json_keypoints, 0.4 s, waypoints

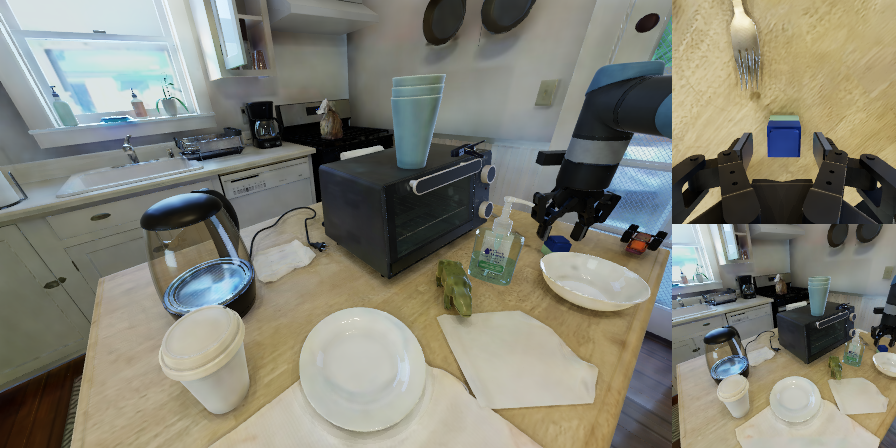R 444 -228 56, 0 0 -100, -73 -68 0, 54. Camera 379 412 351, 70 -54 -47, -63 -77 -7
{"arm": {"points": [443.4, -228.4, 175.7, 470.8, -203.1, 55.8, 416.6, -253.5, 55.6]}}

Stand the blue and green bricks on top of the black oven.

{"arm": {"points": [442.0, -228.6, 146.1, 469.5, -203.1, 26.2, 415.0, -253.7, 26.0]}}
